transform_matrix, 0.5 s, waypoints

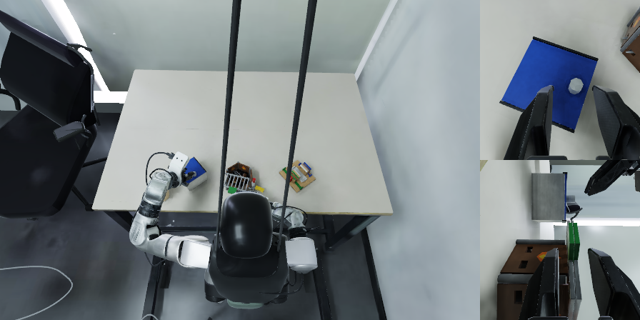R 258 22 66, 44 90 -1, -1 1 100, 21. L 324 207 115, 62 -37 -70, -50 -87 2, 31. Camera -163 33 1019, 51 -1 -86, 1 -100 2
right matrix: -0.899 -0.010 0.437 0.258 0.437 0.014 0.899 0.022 -0.015 1.000 -0.008 0.066; gripper: 0.021
left matrix: 0.610 -0.498 0.617 0.324 -0.337 -0.867 -0.366 0.207 0.717 0.016 -0.697 0.115; gripper: 0.031

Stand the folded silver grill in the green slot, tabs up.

right matrix: -0.965 -0.008 0.261 0.268 0.261 -0.011 0.965 0.046 -0.005 1.000 0.013 0.070; gripper: 0.022
left matrix: 0.611 -0.498 0.616 0.324 -0.338 -0.867 -0.366 0.207 0.716 0.015 -0.698 0.115; gripper: 0.030
